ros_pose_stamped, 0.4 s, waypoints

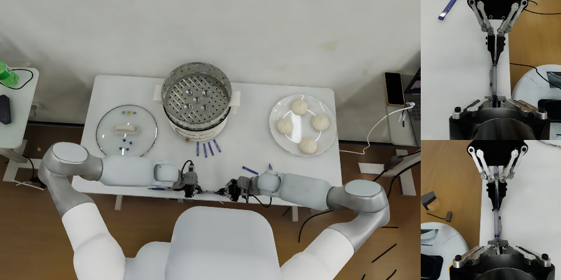R 336 -41 10, -1 64 -77, 100 1 0, 5. L 335 34 12, 1 -43 -90, -100 -2 0, 8. Camera 59 -9 1381, 35 1 -93, 7 -100 1
right_pose: {position: {x: 0.3356, y: -0.0411, z: 0.0102}, orientation: {x: -0.661, y: -0.669, z: -0.239, w: 0.244}}
right_gripper: {position: 0.0047}
left_pose: {position: {x: 0.3347, y: 0.0344, z: 0.0120}, orientation: {x: 0.696, y: -0.684, z: 0.157, w: 0.151}}
left_gripper: {position: 0.0080}

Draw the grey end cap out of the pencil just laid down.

right_pose: {position: {x: 0.3357, y: -0.0500, z: 0.0100}, orientation: {x: -0.661, y: -0.668, z: -0.239, w: 0.243}}
right_gripper: {position: 0.0000}
left_pose: {position: {x: 0.3348, y: 0.0346, z: 0.0120}, orientation: {x: 0.696, y: -0.684, z: 0.158, w: 0.152}}
left_gripper: {position: 0.0000}
